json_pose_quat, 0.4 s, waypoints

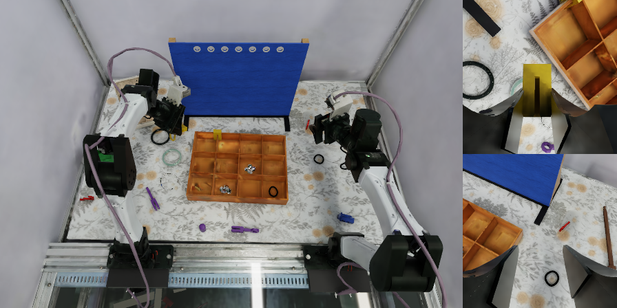R 364 -251 233, 86 38 -34, 43 -90 9, 55. L 411 214 128, 27 -48 -83, -64 -74 22, 29. Camera -176 25 981, 50 0 -87, 0 -100 0
{"right": {"position": [0.364, -0.251, 0.233], "rotation": [0.092, -0.793, -0.205, -0.567], "gripper": 0.055}, "left": {"position": [0.411, 0.214, 0.128], "rotation": [0.193, 0.906, -0.308, 0.217], "gripper": 0.029}}

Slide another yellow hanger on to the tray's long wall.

{"right": {"position": [0.392, -0.196, 0.237], "rotation": [0.138, -0.703, -0.331, -0.614], "gripper": 0.054}, "left": {"position": [0.383, 0.126, 0.178], "rotation": [0.300, 0.869, -0.345, 0.187], "gripper": 0.018}}
